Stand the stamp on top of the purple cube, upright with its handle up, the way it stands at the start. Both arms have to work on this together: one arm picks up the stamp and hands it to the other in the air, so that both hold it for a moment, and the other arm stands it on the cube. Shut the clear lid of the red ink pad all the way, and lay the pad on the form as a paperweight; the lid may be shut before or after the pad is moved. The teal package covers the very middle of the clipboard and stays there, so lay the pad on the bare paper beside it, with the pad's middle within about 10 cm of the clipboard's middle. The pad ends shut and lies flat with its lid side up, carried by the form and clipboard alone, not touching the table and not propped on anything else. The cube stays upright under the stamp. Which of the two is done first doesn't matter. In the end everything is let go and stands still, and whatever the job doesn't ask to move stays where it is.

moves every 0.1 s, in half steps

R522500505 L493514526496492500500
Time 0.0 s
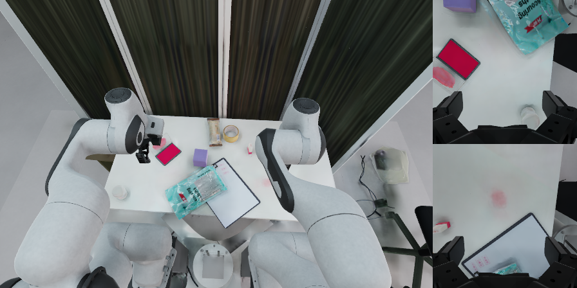C560 R564709350501600499497499400085e559623233 L436705357500600502496502400085e434623238

R541500512 L485530549494486500500
R563500517 L478544573490478499500
R557502517 L480542565488482499500
R565506520 L480552571486482499500
R569508524 L480558575486480499500
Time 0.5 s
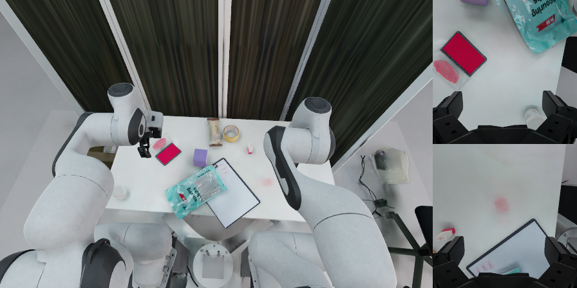C560 R571708352500600501496501400085e559623233 L434710366500600499505499400085e435619250

R577510528 L480560579486478497500
R588510531 L478564577482470495488
R600510535 L480566575480464493488
R582510530 L487554559482468493489
R559510523 L487558563482464491489
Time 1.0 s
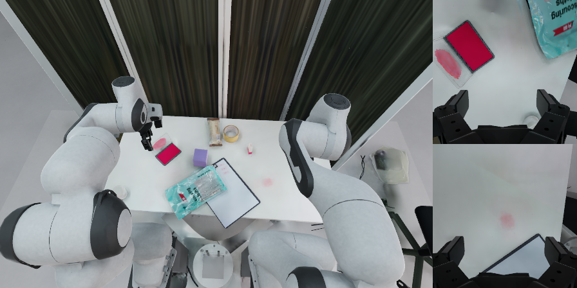C560 R584708355500600501496501400085e560620239 L430720377502600491522491403073e435615270

R533510516496496498500 L486562565482460491490
R519508511496496496500 L489552555484466491489
R514508507 L487560559484466491489
R514508507 L489566563482464491489
R514508507 L489560557484468491489
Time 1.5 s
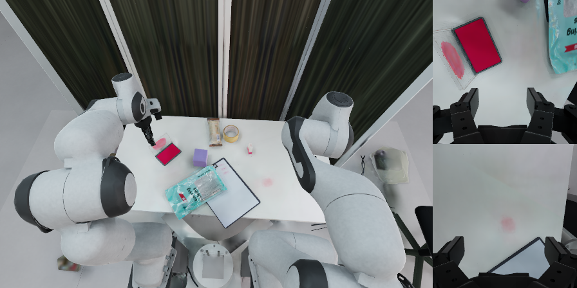C560 R586708356500600500496500400085e560619241 L428728385508598485539482409052e434616286

R512508507 L487566563482466491489
R510506505 L486572567482462491489
R506504504 L489560557484466491490
R504500502 L487562561482466491492
L489558559482468491493
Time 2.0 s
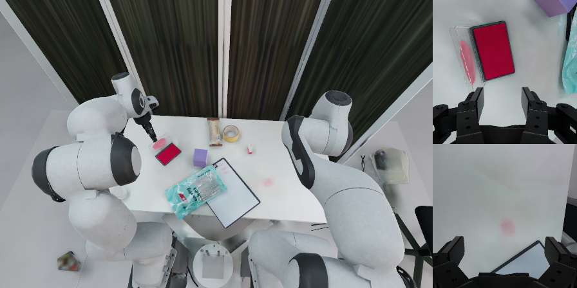C560 R588709357501600499497499400085e561619244 L425740396517596479556473422038e431621305

L489550555484472491492
L489544551486476493500
R498498496 L492536546488480493500
R498500496 L494528540490484493500
R498500496 L496522534492488494500
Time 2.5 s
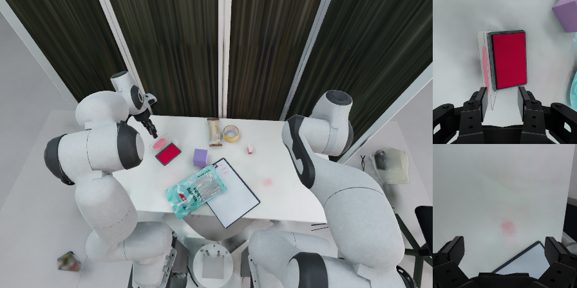C560 R588709358501600499497499400085e561618244 L423747404522595477564468430034e429627316

R498500496 L496518528492488494500
R498500496 L499516524492490494500
R498500496 L499516522492490494500
R498500496 L499516522494490496500
R498500496 L497516522494490496500
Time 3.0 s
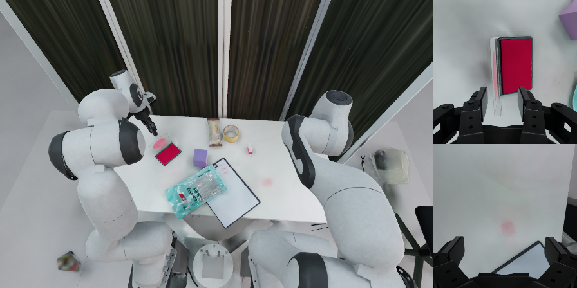C560 R588709358501600499497499400085e561618244 L422749408524594476566467433034e429630320

R498500496 L499514516494492496500
R498500496 L499512510494494496500
R498500496 L502510506494494496500
R498500496 L504508504494494496500
R498500496 L504506502494494496500
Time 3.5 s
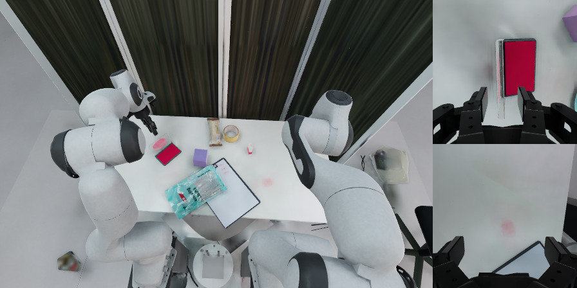C560 R588709358501600499497499400085e561618244 L421750409524594476567466434034e428631322

R498500496 L504506502496496496500
R498500496 L502506504496496496500
R498500496 L500506504
R498498496
hold
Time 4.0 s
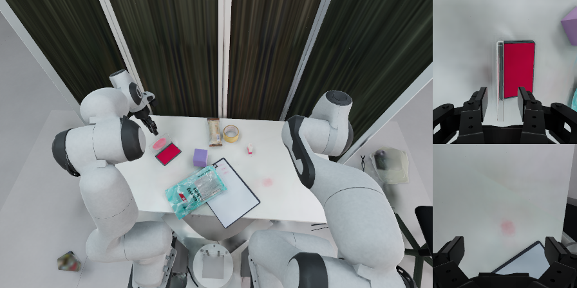C560 R588709357501600499497499400085e560619244 L422751410527593475567463436034e428632324

hold
L502496498
L502496498
L500496498
L500496496
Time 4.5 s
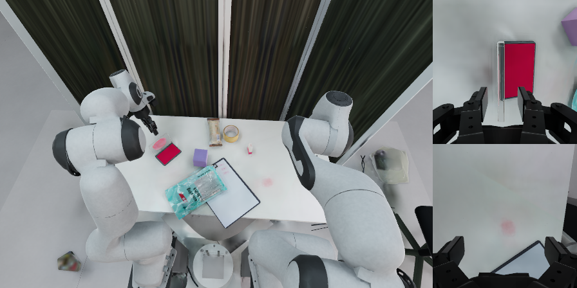C560 R588709357501600499497499400085e560619243 L421751410527593475567463436034e428632324

L500498496
L500498496
L500498496
L500498496
L500498496
L500498496
L500498496
L500498496
L500498496
L500498496
L500498496
L500500496
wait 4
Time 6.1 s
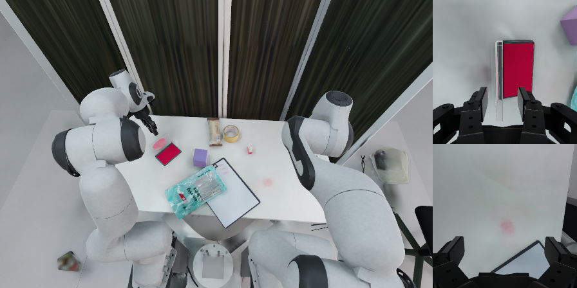C560 R588709357501600499497499400085e560619243 L422750409527593474567463436034e428632323

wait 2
L502524498
L504544494
L504554494
L508560496
L512558501
L514552505
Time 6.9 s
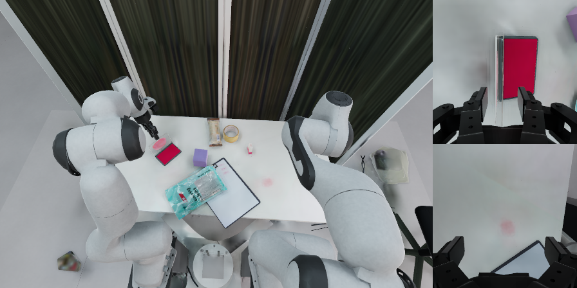C560 R588709357501600499497499400085e560619243 L422757406527593474568463437034e428632324

L514546507
L511538511
L511536511
L511534511
L511536511504506500500
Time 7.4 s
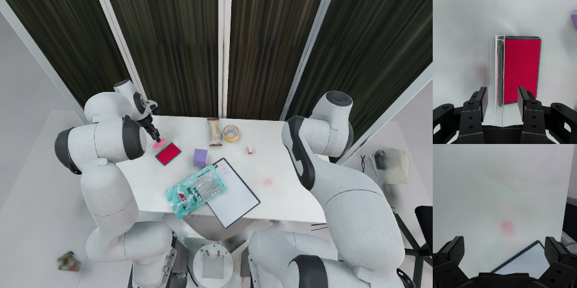C560 R588709357501600499497499400085e560619243 L423761405527593474569463438034e428633325

L512536509504506500500
L509532511
L507526510
L505520512
L505518514
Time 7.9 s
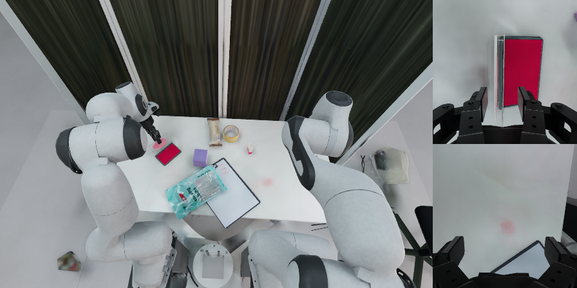C560 R588709357501600499497499400085e560619243 L424763405526593474569463437034e428634326

L505518514
L505518514
L505516512
L503512510
L502506508
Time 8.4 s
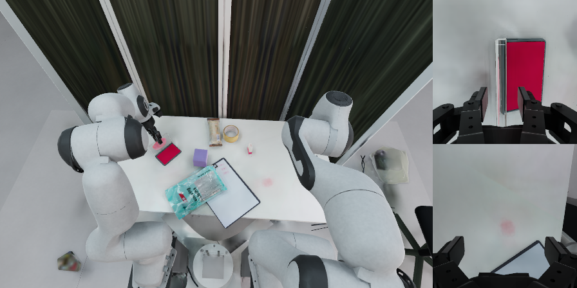C560 R588709357501600499497499400085e560619243 L425765405526593475567464435034e428635327

L500500508
L498496508
L498496506
hold
hold
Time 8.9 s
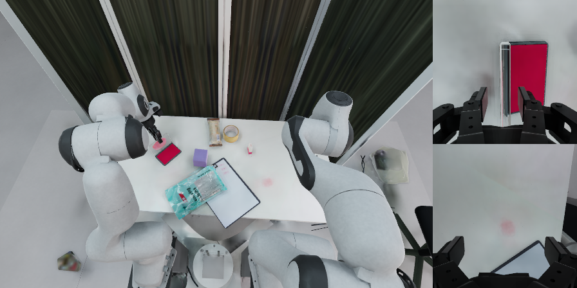C560 R588709357501600499497499400085e560619243 L424765407526593476567465435034e428635327

hold
L500500496
hold
hold
hold
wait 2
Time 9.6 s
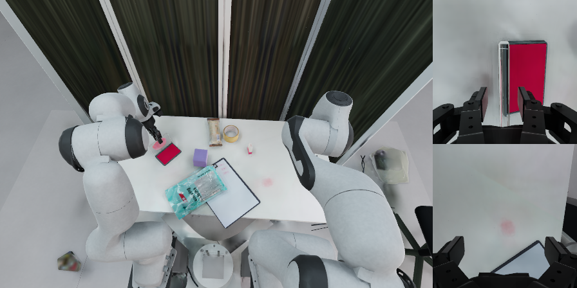C560 R588709357501600499497499400085e560619243 L425766406526593475567464435034e428635328

hold
L498498500500498500466
L498500500500498500466
L498500500500498500467
L498500498500500500482
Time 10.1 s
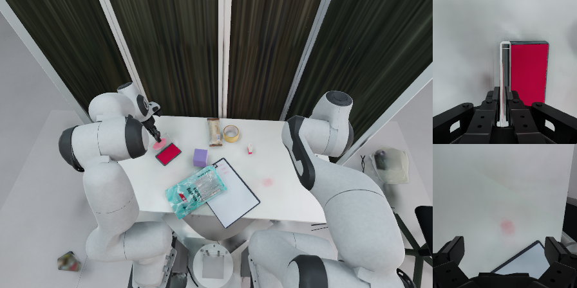C560 R588709357501600499497499400085e560619243 L424765407526593475567464435006e428635327

L500500498500500500494
L500500498500500500494
L500500498500500500494
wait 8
L500462498
L502424498
L504390498
L506364496
L531370476
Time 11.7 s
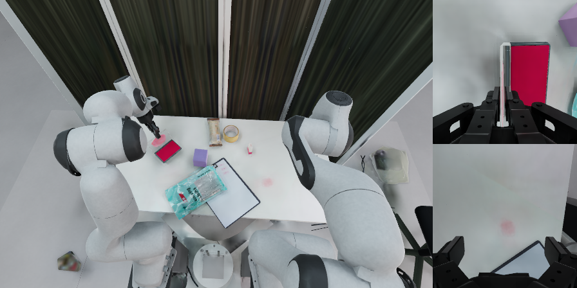C560 R588709357501600499497499400085e560619243 L426753407528592475566462435006e429631322

L555388453
L574430436500498506494
L584466424498498508494
L586488421498498508494
L582498424500498508494
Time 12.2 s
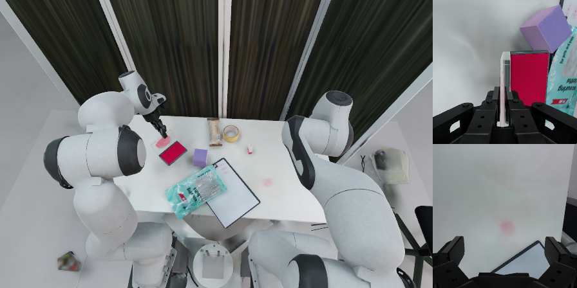C560 R588709357501600499497499400085e560619243 L439742398528592473565461435006e432624311

L580498430504498506494
L578496432504496506494
L580492434506496504494
L582490434506494504494
L582488434506494504494
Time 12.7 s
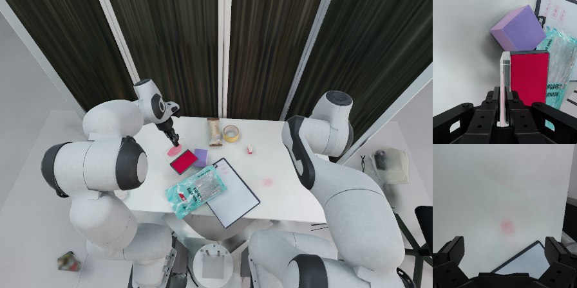C560 R588709357501600499497499400085e560619243 L453743388527592472565461435006e436620304

L582490434506494504494
L582490434506496504494
L580492434506496504494
L580492434506496502494
L580492436506494502494
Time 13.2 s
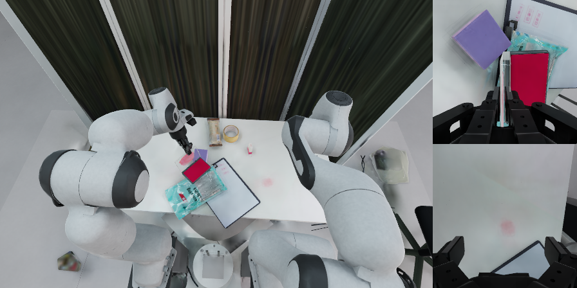C560 R588709357501600499497499400085e560619243 L469743377527592472565461435006e439618295

L578492436506494502494
L578492436506494504494
L578492436506494504494
L578492436508496504494
L577492438508496502494
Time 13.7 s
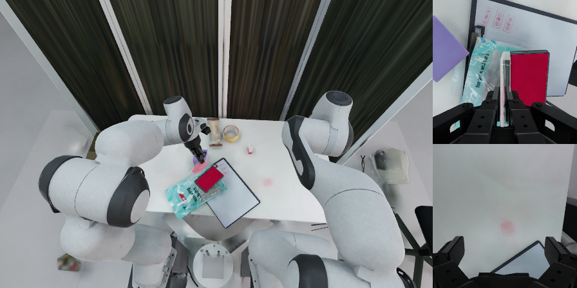C560 R588709357501600499497499400085e560619243 L484743366526592472566462435006e441616288

L577492438508496502494
L575492438506494502494
L575492438506494502494
L575492438506494502494
L575492440506494502494
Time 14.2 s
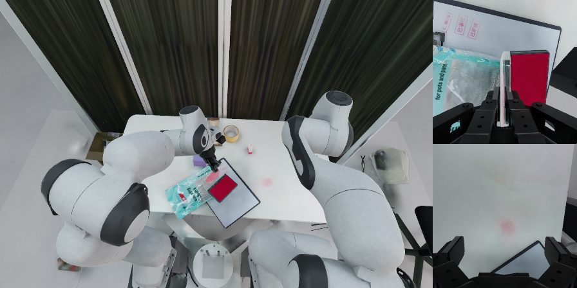C560 R588709357501600499497499400085e560619243 L501742354527592472566462435006e443616283

L573500440506496502494
L573508442508496502494
L567514446508496502494
L548530459506494502494
L532546472504494502494
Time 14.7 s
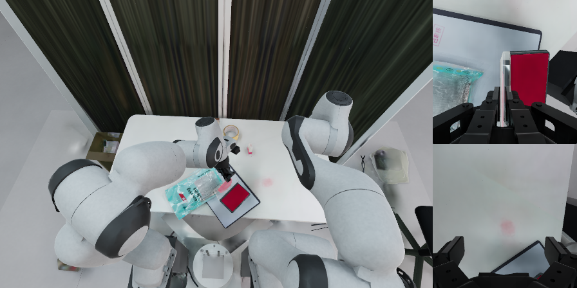C560 R588709357501600499497499400085e560619243 L514745344526593474566463435006e445616281

L515560487504494502494
L508566496
L506562498
L508544500
L510536501
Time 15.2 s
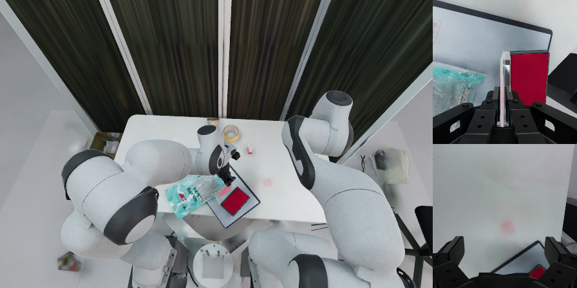C560 R588709357501600499497499400085e560619243 L514754343525593474568464437006e448617287

L510528501
L510524501
L510524501
L510526501
L508526500
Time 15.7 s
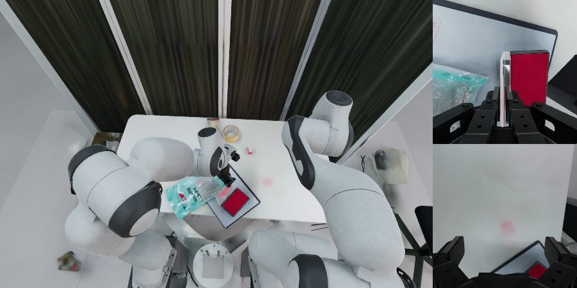C560 R588709357501600499497499400085e560619243 L515758343525593475569464437006e449618290

L508526500
L508520500
L508514500
L510508501
L510506501
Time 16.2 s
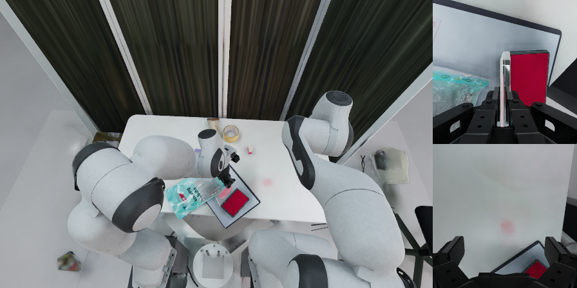C560 R588709357501600499497499400085e560619243 L515760343526593475569464437006e450618292

L508504500
L504504500
hold
hold
hold
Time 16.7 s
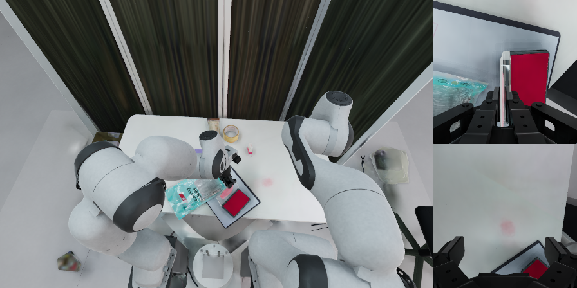C560 R588709357501600499497499400085e560619243 L516760343526594476568465436006e451618293

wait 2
L502502504
L506504506
L512506509
L515506511
L519506513
L523506515
L519508513
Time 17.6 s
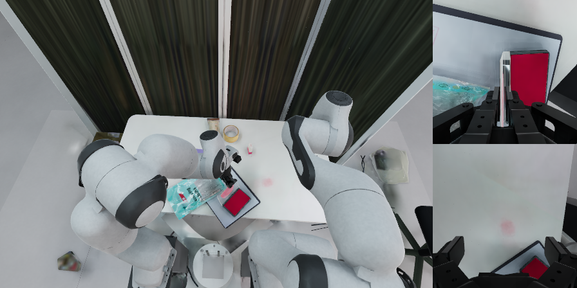C560 R588709357501600499497499400085e560619243 L517762344526594476568465436006e451619294

L515512511
L512514509
L510514509
L510514507
L510514507
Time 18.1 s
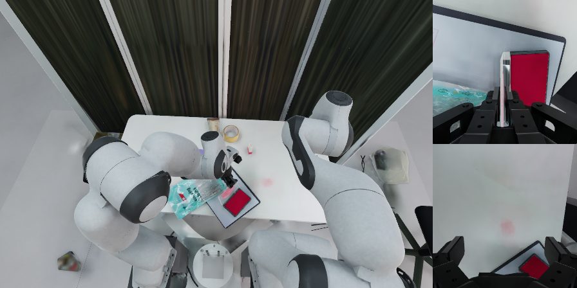C560 R588709357501600499497499400085e560619243 L517764344526594476568465436006e453620297

L510514507
L510518507
L500500500
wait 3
L500500500500500500536
L500500500500500500536
L500500500500500500536
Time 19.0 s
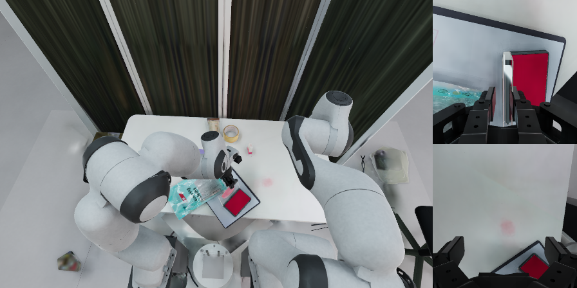C560 R588709357501600499497499400085e560619243 L517764345526594476568465436024e453620297

L500500500500500500524
L500500500500500500512
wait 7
L502500494
L505498488
L505498486
L507496480
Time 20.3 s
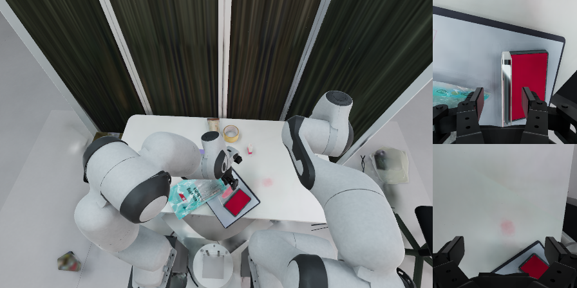C560 R588709357501600499497499400085e560619243 L518764344526594476568465436042e453620297

L507496476
L507496476
L507494476
L505492476
L505490478
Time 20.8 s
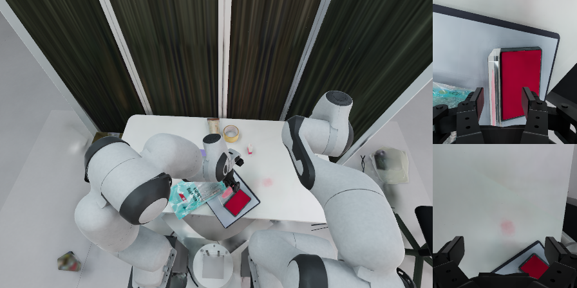C560 R588709357501600499497499400085e560619243 L519765341526593475567464436042e453620297

L500500500500500500500
L500500500
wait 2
L498494498
L498490494502496500500
L498488492
L501488488
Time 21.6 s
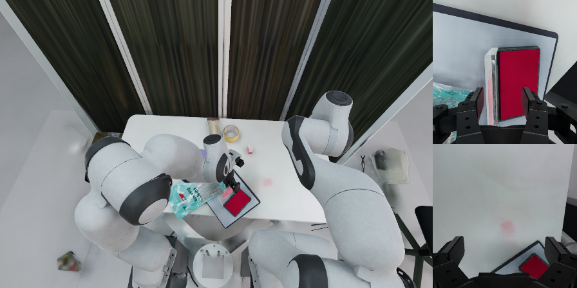C560 R588709357501600499497499400085e560619243 L520765340526593475567463436042e453620296

L501486482
L503486478
L503486476
L505484476
L503482478
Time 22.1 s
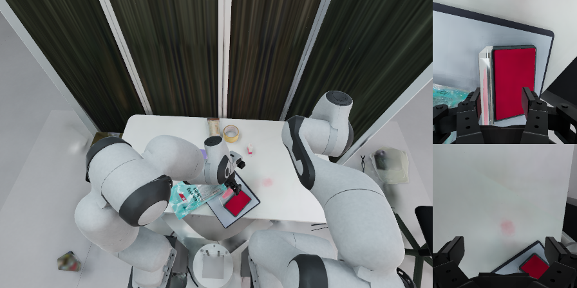C560 R588709357501600499497499400085e560619243 L521765338527593474567463436042e454620296

L505482478
L507482478
L507482478504496502500
L509484478504494502500
L509484476504494502500
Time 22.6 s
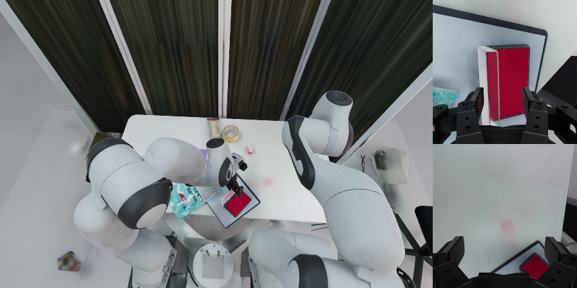C560 R588709357501600499497499400085e560619243 L523764336527593475566463435042e454620295

L507486478502494502500
L507486478502494502500
L509488478502494502500
L509488480502494502500
L509490480502494502500
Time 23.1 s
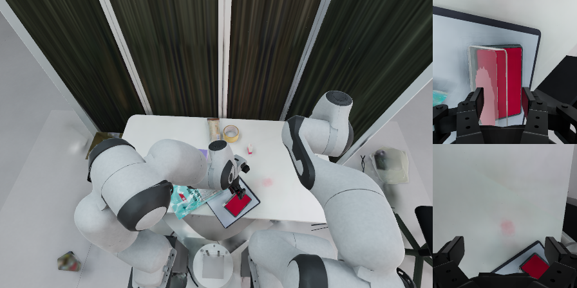C560 R588709357501600499497499400085e560619243 L526764333527593475566463435042e455620294

L509492480502494502500
L509494480502494502500
L509496480502494502500
L511500481502494502500
L509500482502494502500
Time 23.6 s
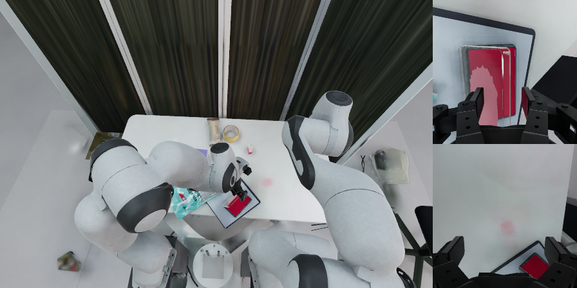C560 R588709357501600499497499400085e560619243 L527764331527593475566464435042e455620294

L511504483502494502500
L511506483500494502500
L511508483500494502500
L513512483500494502500
L513514483500494502500
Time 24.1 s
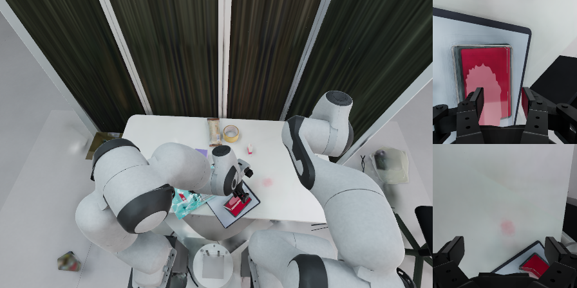C560 R588709357501600499497499400085e560619243 L529765329527593476566464434042e456620294

L513514485500494502500
L513514485498494502500
L513516487498494502500
L513514489500494502500
L515516489500494502500
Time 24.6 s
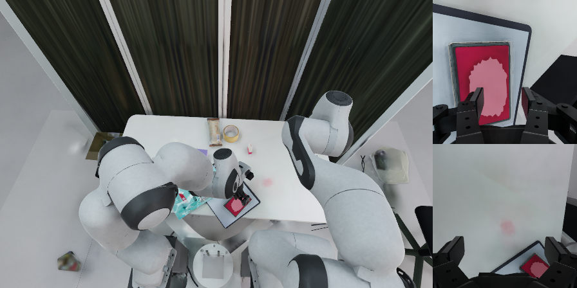C560 R588709357501600499497499400085e560619243 L530768327526593476566465434042e458621296

L517516489500494502500
L517516491498494502500
L517516491498494500500
L516516493498494500500
L518516495
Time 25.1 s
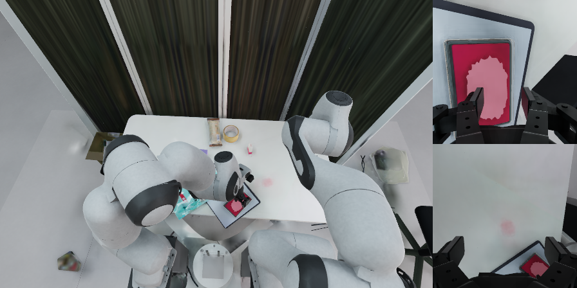C560 R588709357501600499497499400085e560619243 L530771326525594476567465435042e459622298

L518516497
L518518499
L518514499
L518514499
L518516499
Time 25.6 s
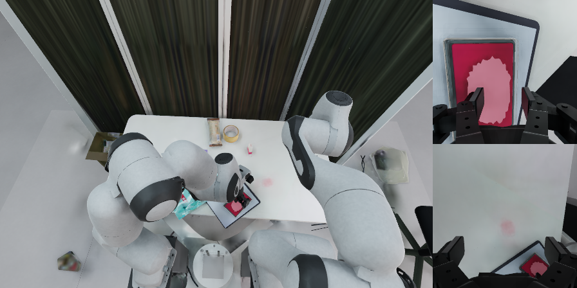C560 R588709357501600499497499400085e560619243 L530774326525594476568465436042e461623300

L516518499
L516522499
L500500500500500500500
L500500500
hold
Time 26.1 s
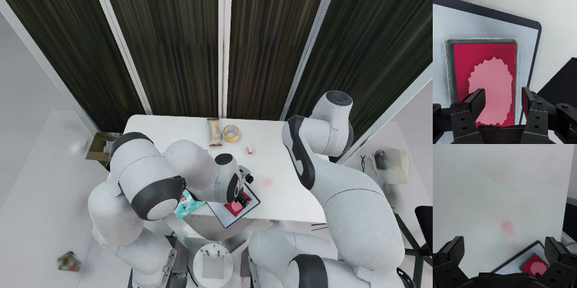C560 R588709357501600499497499400085e560619243 L530774326525594477569466436042e461624300

hold
R489510511500488502494 L500468500502500500505
R481518521500478502494 L500438500502502500505
R474524529500470502495 L500418500504502500505
R472532537500464502493 L496394500504502500506
R472540543500460502493 L488384501506502502506
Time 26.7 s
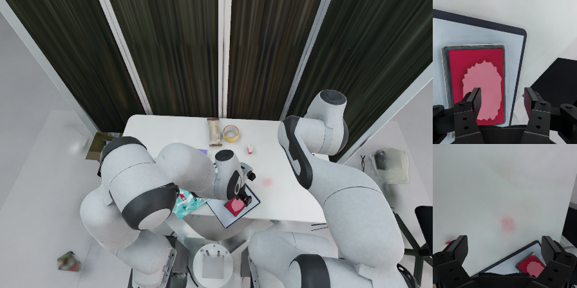C560 R584710359502600500509500400075e562618244 L532766327527593477566464434050e457621294

R476544541498462502495 L478390499506502504506
R476546543498460502494 L456400506510502505500
R474544545498460502494 L435410513512502505500
R476540545500462502495 L425422516514502505500
R476540545500462502494 L411438525516504503500
